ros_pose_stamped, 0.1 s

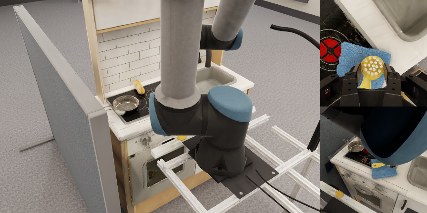R 333 -85 130, -1 -5 -100, -62 -78 4, 38. Camera -386 464 692, 68 -44 -59, -54 -84 0
pose: {position: {x: 0.3326, y: -0.0850, z: 0.1303}, orientation: {x: 0.944, y: -0.328, z: 0.005, w: 0.025}}
gripper: {position: 0.0378}

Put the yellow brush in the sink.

pose: {position: {x: 0.3351, y: -0.0897, z: 0.1293}, orientation: {x: 0.954, y: -0.299, z: 0.004, w: 0.028}}
gripper: {position: 0.0000}
